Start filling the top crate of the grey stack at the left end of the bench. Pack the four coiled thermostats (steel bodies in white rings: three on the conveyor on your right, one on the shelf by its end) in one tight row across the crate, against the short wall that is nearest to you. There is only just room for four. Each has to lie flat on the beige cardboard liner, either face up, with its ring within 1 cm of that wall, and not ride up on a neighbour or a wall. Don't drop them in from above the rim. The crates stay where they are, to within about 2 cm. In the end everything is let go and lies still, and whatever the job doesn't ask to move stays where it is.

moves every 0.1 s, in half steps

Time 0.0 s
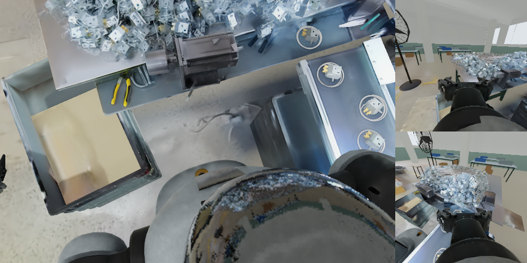C580 R623668349442556558569497572102e643641222 L374672267504527596600497496102e443687160

R502506496500496496500 L508512500496504506500
R502512492498492492500 L514522501493508510500
R505524488495484484500 L530544500485518521500e489452446
R507532484495478476500e517446517 L540560502480526531500e484434431
R509540478492472470500e519434521 L552578499474530535500
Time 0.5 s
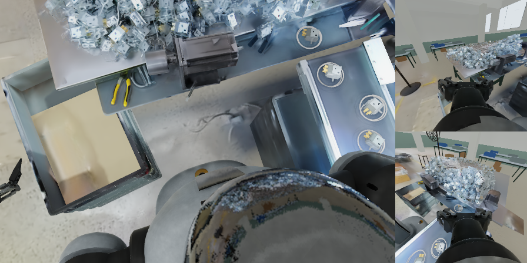C580 R624674346443566549558490581102e645635224 L379683267511539591597515482102e441678151

R511550471490468466500 L556582501472532540500
R511552471490466464500 L560582503472534540500e477434449
R509550472490466464500 L560580503472534540500e469426450
R507548472490464466500e509448528 L562584499472534540500
R505548472490464466500e507448526 L562580501474534539500
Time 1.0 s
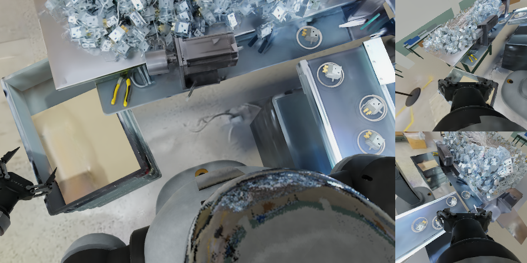C580 R627686339454584528529484594102e648625230 L391702267515564575579538452102e436666142

R508552468488466463500 L562580503472534540500
R504550470490464464500 L564578505472536540500e453456490
R503548472490462466500 L566576504474536539500e444458497
R502550470490464466500 L566578501474536539500
R501546472490468468500 L566574501474534535500
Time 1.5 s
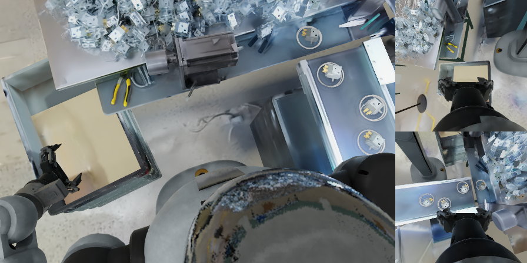C580 R632701330482598508490490599102e649619236 L405726267503587550538545419102e421656143

R501542472491470472500 L562572501476532533500
R499534480493474478500 L552558503482526529500
R497528484495480484500e500512508 L546548502483522523500
R497520488495486488500e500516504 L534534502487516515500
R496514492498490492500 L524526501493512510500
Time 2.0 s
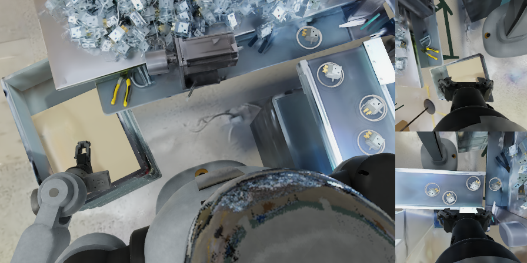C580 R633708325498600501472499596102e649620238 L415739268491593537512538408102e402654154

R496506496500494496500 L510514499496506506500e499518512
R496502498 L504506498e510516499
hold
hold
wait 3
R484510503500498500500
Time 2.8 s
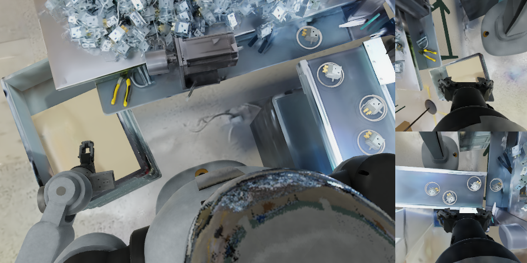C580 R632709325499600501470499595102e649620239 L416740268490593536510537407102e402656156

R468518508
R433534518498492500500
R409548525500488500500
R397560523500488500500
R401566519498490500500
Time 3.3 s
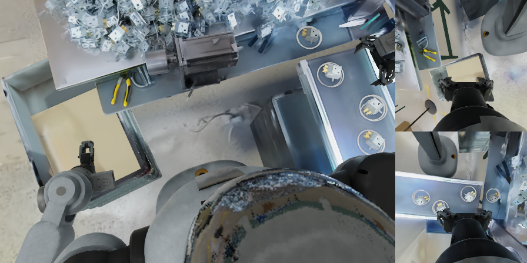C580 R613720331499600502464498593102e649619252 L416740268490593536510537407102e402656156

R421566514498492500500
R443566511
R466552504
R480538501
R492518502
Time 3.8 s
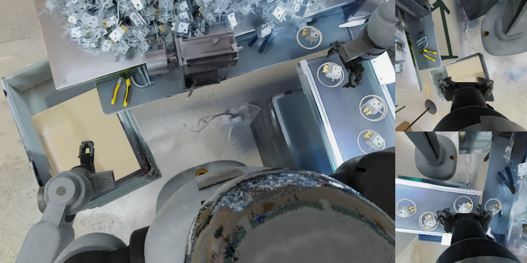C580 R602733333499600502462498592102e647619265 L416740268490593536510537407102e402656156

R498506500
hold
hold
R496512502
R492526500
R494532496
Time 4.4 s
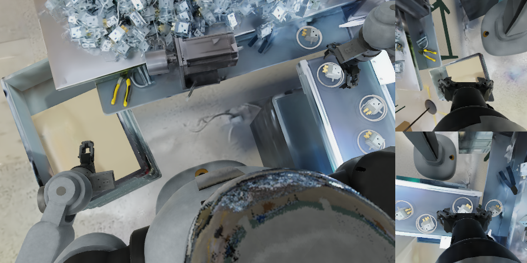C580 R601736334499600502462498592102e646619267 L416740268490593536510537407102e402656156

R498530496 Le522518493
R500516498498500498465 Le522518493
R500504498498500498465
R500500500500500500474
R500500500500500500484
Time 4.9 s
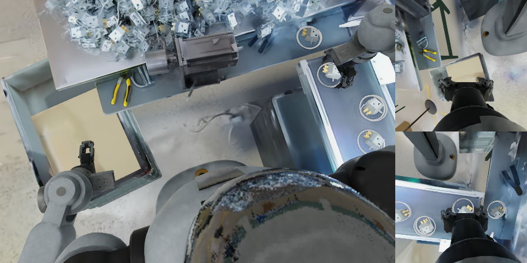C580 R600739333500600501462499592084e646620270 L416740268490593536510537407102e404658155

R500500500500500500484
R500500500500500500484
R498484500 L506496504506506500500
R498468498 L516494505512514499500
R484438497498504502490 L530488502518524497500
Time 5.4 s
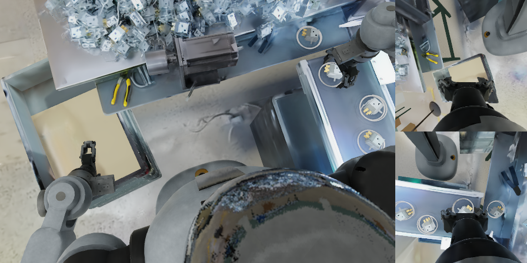C580 R600735332500600499462501593084e646620269 L418739269493590543503543410102e407654151

R472418491494506502490 L538482504524532497500
R431432482484518509490 L546480504530538496500
R400454465475530513490 L550478503534542496500
R390468458467532512490 L550482499534542496500
R390472456465536512490 L546484500534542496500
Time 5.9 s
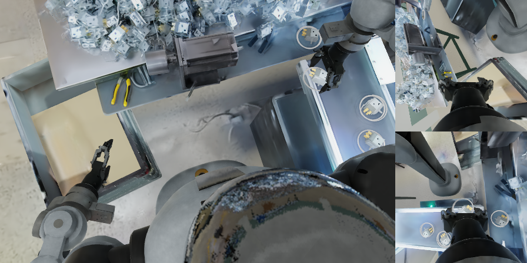C580 R579722322488597478485521597084e643619276 L431732273518572567474569433102e412639140

R390476456465536512490e473482563 L546484500532542496500
R393480454465536512490e473480560 L544484502532544496500
R398484457466536510490 L546484504534544496500
R395488453465536512490 L544488502534542496500
R393492450463534512490 L548488501534544496500
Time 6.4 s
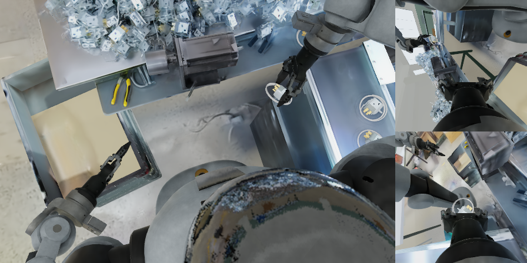C580 R547716308463581454513553584084e636615290 L445725275550546574457587476102e406637144

R403494453464534508490 L546486504534544496500
R401496451464536508490 L546486506532544496500
R399498447464536510490 L546486506534544496500
R397500441463534512490 L546484508536544496500
R393498442463534514490e464516544 L544486506534542498500
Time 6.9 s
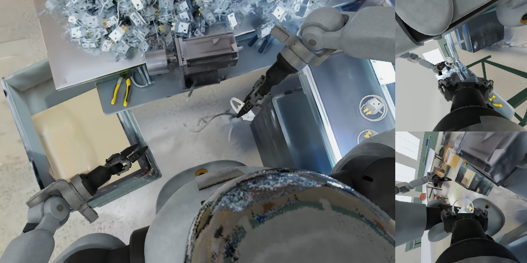C580 R519714297437558449530579553084e628615301 L459718277579521557460588524102e393647160

R391498442463534512490e457512550 L544484508534542498500
R395502437462532510490 L549482509536544496500
R401500439463532512490 L545484512534542496500
R405498441465530512490 L543484512532540496500
R419498452472524509490e444528545 L534488508526532497500
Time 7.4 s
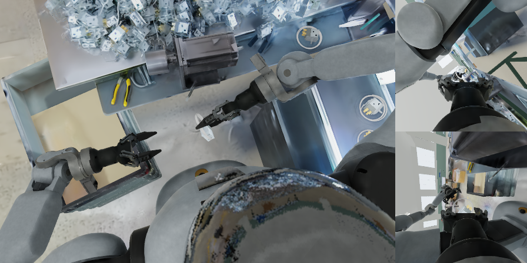C580 R492713285416534457531594515084e619623311 L471713278596504526480575563102e391664177

R434496457476520509490e440518547 L526490509522524497500
R458500466484512505490 L520494505516518499500
R473502473488506503490 L518494505512514499500
R485498489494504502490e475500517 L510498501506508500500e491502524
R494498494e483492513 L504500500e491494513
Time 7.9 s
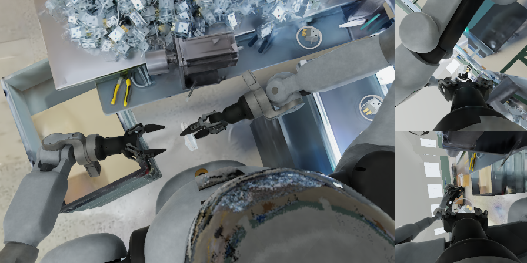C580 R483713280411526462528596501084e610626318 L475711280599501514489567573102e391670186

L500504498
hold
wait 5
L514502499
L528502501
Re475480517 L550502499
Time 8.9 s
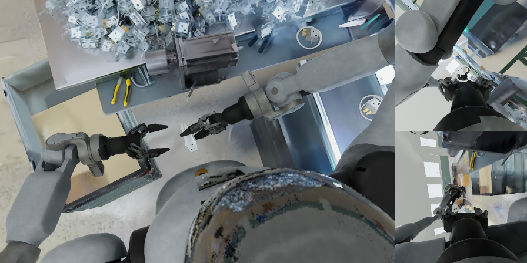C580 R483713280411526462528596501084e609625319 L479712280599502514488568573102e392671187

Re467474522 L562504499
L560500499e507512512
L552498501e501508514
L538496502
Re467476520 L530496500
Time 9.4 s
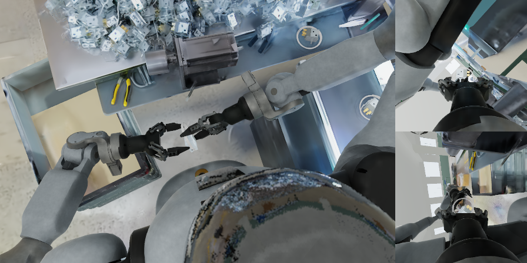C580 R483713280411526462528596501084e605623321 L491713281599501514489568573102e394674189

Re467476520 L516498499500502500465
L506498498500502498465
L502498498500500500474
L500500500500500500483
L500500500500500500483
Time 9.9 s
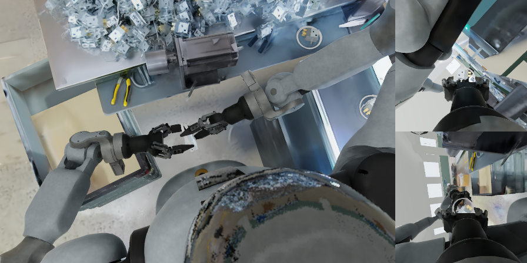C580 R483713280411527462528596502084e602621323 L493712281599501513490568573085e395675189

L500500500500500500483
R500498500500500500518
R500498500500500500518
R500498500500500500515
R500504502500500500505
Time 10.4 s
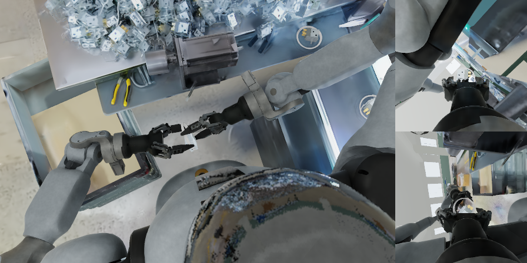C580 R483712279411526462528596501101e601620323 L493713281599501513490568573085e395675189

hold
R502504502
hold
R512498505 L486504495
R525494511 L471508488
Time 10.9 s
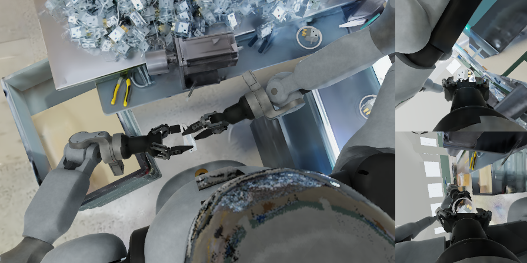C580 R485712280411526462528596501101e603619322 L491713280599501513490568573085e393673188

R553490521506496498500 L439526479496498506490
R573488526510492495500e541448474 L414536472493498512490
R596496527522482493500e542434468 L394558474486498529490e448422493
R611504522532470490500 L389570476482498539490e444410499
R616506530533470488500 L386574474478498543490
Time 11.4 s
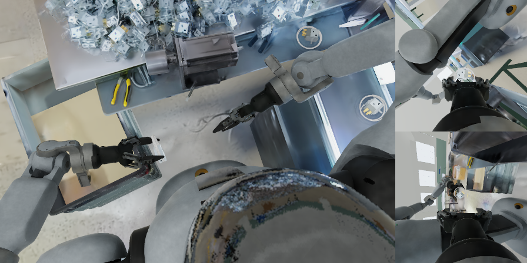C580 R508712283422539451531592524101e612605315 L467726273596525513473571565085e383658186

R616506530533470488500 L388576474478498545490
R616506526533470488500 L388576472478498545490
R614506526535468488500e541448446 L388572474478498545490
R616504526535468488500e541452442 L386574474478498545490
R614502526534470490500 L385572476478498545490
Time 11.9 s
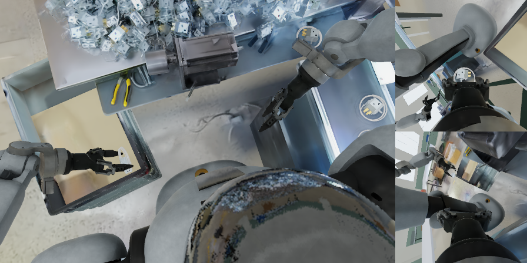C580 R540715289444564447527575561101e621590303 L437747266577564505443565550085e377643188

R617502522534468490500 L384572474478498545490
R617504522533468488500 L384572474478498545490
R617504520531470488500 L386572474478498545490
R619502518532468490500e515454443 L387572476478496545490
R621504518531468488500e515456441 L389572476478496545490
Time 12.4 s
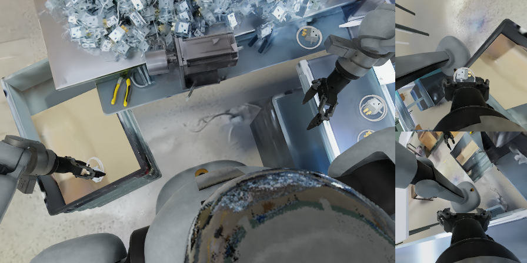C580 R572717294468584456510550586101e623577291 L407766259543590490418543537085e376643192

R615504520532470490500 L389572476478498543490
R617504518532470490500 L389574476478498543490
R621504518529472488500 L364582465475498551490e468442644
R621504516529472488500 L339598454471498560490e482460659
R621504516529472488500 L317610448467498566490e497486672
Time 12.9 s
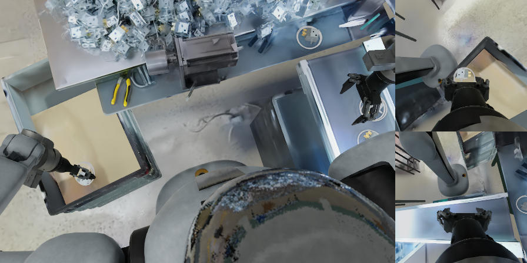C580 R604719300487596476486522597101e622567280 L392783255520595478409526531085e373642210

R617506512528472491500 L311612450469498564490e512514660
R613510512526474491500 L316604458475500559490e527538637
R595524513522478491500 L372592473486502537490e537556590
R579538514520482491500 L441590479493500514490
R551550509516488495500 L469584480496498506490
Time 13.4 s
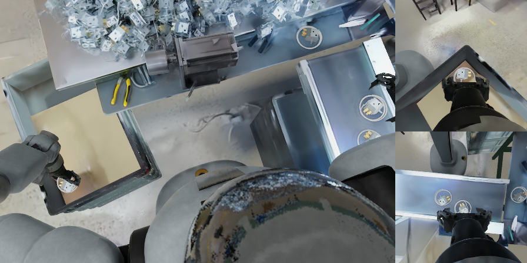C580 R629726304498600496466503594101e624565276 L367809248492593465404502529085e380654235

R534554506510492497500 L473576483
R520542505506494498500 L477554487
R514528503504496498500 L481534491
R508514502 L484514497e513510517
R504506498 L492504496e505500514
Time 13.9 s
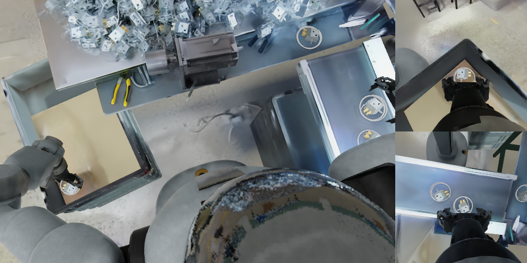C580 R633733306500600501462499592101e628572277 L365820246491593464404502528085e387664239

L490498501
L494498502
L496498502
L496498502
hold
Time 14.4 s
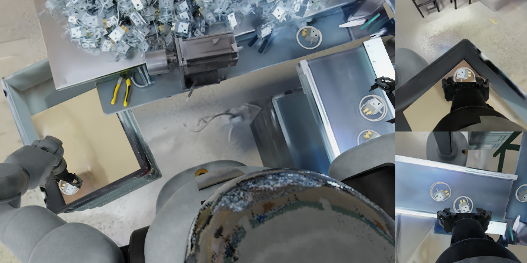C580 R633733306500600501462499592101e628572277 L364820246490593464404501529085e388664240

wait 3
R500504500 L497508490
R498506500 L497518480
R496510502 L496532460
R494514502 L495542452
R496516500 L492534458
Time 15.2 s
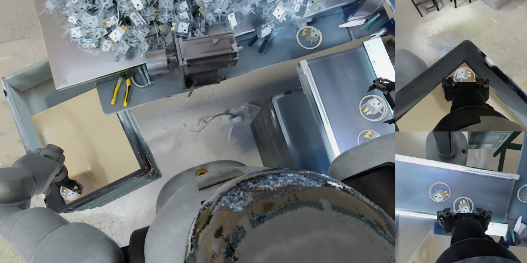C580 R632736306500600501462499592101e629574277 L363826239490593464404501529085e391669238

R496516498 L492524470
R498516500 L495518484
R496514500 L499514488
R498510500 L500510496
R498506500 L500508500
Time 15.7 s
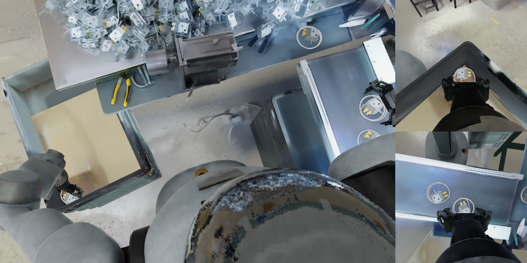C580 R632739305500600501462499592101e631577278 L362830236490593464404501529085e394673237

R500504500500500500466 L502506500500498500514
R498500502500500500466 L504504498500498500510
R498500502500500500475 L502502498500500500508
R500500500500500500482 L504502496
R500500500500500500482 L504502496
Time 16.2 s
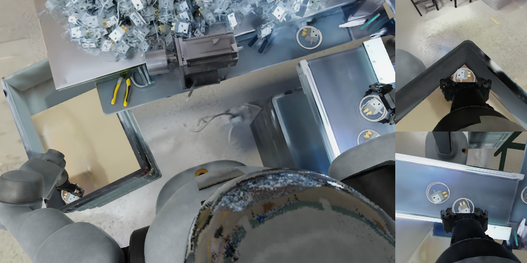C580 R632740305500600501462499592086e631577278 L362830236490593464404500528094e394674238

R500500500500500500482 L504502496
L504500498
R498484500 L504484506
R496468498 L505466512
R484440499498502500490 L507442526e455432512
